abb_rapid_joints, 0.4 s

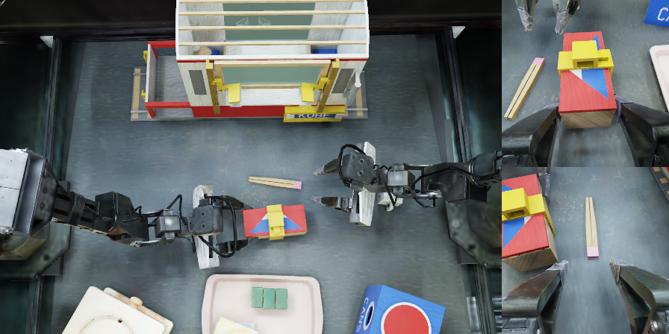R joints -13 2 67 -5 -36 3, 63 -118 48, 12 83 -55, 99 -16 -2, 41. L joints -6 21 51 -14 -51 6, -6 16 34, 7 -92 -39, -100 -8 0, 52. Camera -147 20 976, 26 -1 -96, -2 -100 0
T_ROB_R: MoveAbsJ [-13.0,1.9,66.9,-5.1,-36.5,3.3], vmax, fine, tool0;
T_ROB_R: g_MoveTo 41.3;
T_ROB_L: MoveAbsJ [-5.9,21.3,50.8,-13.8,-51.3,5.7], vmax, fine, tool0;
T_ROB_L: g_MoveTo 51.6;

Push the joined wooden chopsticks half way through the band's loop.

T_ROB_R: MoveAbsJ [-13.7,3.7,66.0,-4.5,-36.2,2.2], vmax, fine, tool0;
T_ROB_R: g_MoveTo 41.7;
T_ROB_L: g_MoveTo 10.2;
